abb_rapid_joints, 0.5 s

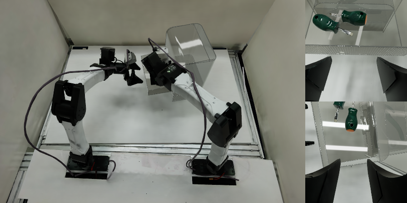R joints 44 105 102 -51 31 28, 370 -45 226, 73 -2 -68, 7 -99 10, 50. L joints -12 115 82 -7 60 33, 447 72 154, 21 -93 -32, -97 -23 3, 86. Camera -130 -24 913, 47 2 -88, 3 -100 -1
T_ROB_R: MoveAbsJ [43.7,105.1,102.3,-50.8,31.1,27.5], vmax, fine, tool0;
T_ROB_R: g_MoveTo 49.7;
T_ROB_L: MoveAbsJ [-12.0,114.5,81.7,-6.9,60.0,33.5], vmax, fine, tool0;
T_ROB_L: g_MoveTo 86.4;

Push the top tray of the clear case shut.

T_ROB_R: MoveAbsJ [40.2,74.5,74.7,-51.3,8.4,8.2], vmax, fine, tool0;
T_ROB_R: g_MoveTo 75.2;
T_ROB_L: g_MoveTo 87.6;
